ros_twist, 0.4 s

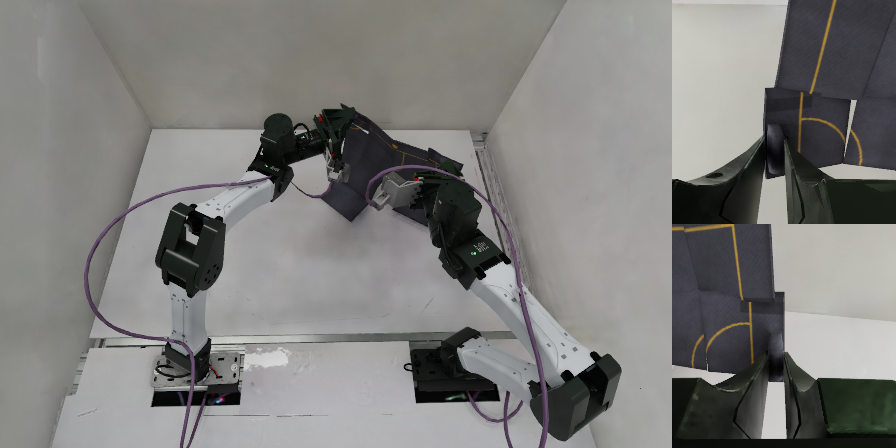R 348 -254 347, 99 -1 -17, 16 -5 98, 12. L 495 -60 344, 32 -94 10, 8 -8 -99, 13. Camera -133 8 955, 49 -4 -87, -3 -100 3

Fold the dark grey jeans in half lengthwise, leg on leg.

right_twist: {linear: {x: 0.000, y: -0.001, z: -0.001}, angular: {x: 0.00, y: 0.00, z: 0.00}}
right_gripper: {position: 0.000}
left_twist: {linear: {x: -0.001, y: 0.000, z: -0.001}, angular: {x: 0.00, y: 0.00, z: 0.00}}
left_gripper: {position: 0.000}
